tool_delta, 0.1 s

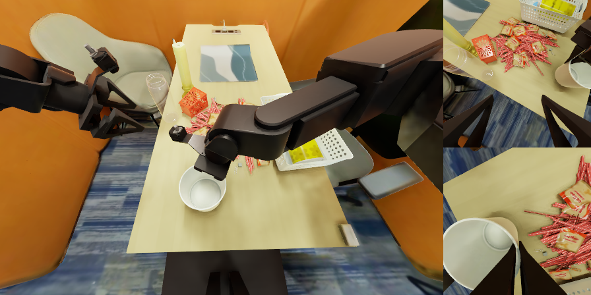R -28 345 142, -27 96 0, 32 9 94, 5. L -207 257 238, 54 79 30, 49 -1 -87, 81. Base. Camera 443, 1 86 51, 100 -1 0

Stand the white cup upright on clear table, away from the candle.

R497498505501500500495 L500500500500500500501 B500500500
